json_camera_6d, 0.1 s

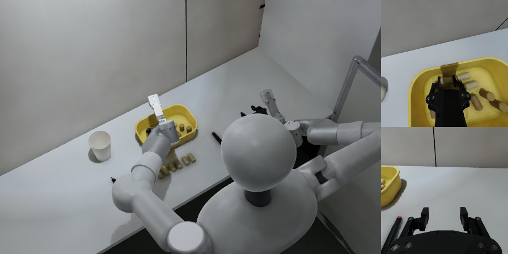R 237 -60 1983, -54 -35 77, 81 -48 35, 48. L -150 5 2065, -28 -7 96, 91 -33 25, 38. Camera 1695, 0 -59 -81
{"right": {"position": [0.237, -0.060, 1.983], "rotation": [-0.250, -0.807, -0.536, 0.806, -0.480, 0.346], "gripper": 0.048}, "left": {"position": [-0.150, 0.005, 2.065], "rotation": [-0.299, -0.942, -0.152, 0.912, -0.329, 0.245], "gripper": 0.038}}

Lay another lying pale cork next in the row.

{"right": {"position": [0.237, -0.060, 1.983], "rotation": [-0.250, -0.806, -0.536, 0.805, -0.481, 0.347], "gripper": 0.049}, "left": {"position": [-0.151, 0.005, 2.065], "rotation": [-0.294, -0.944, -0.153, 0.912, -0.324, 0.250], "gripper": 0.031}}
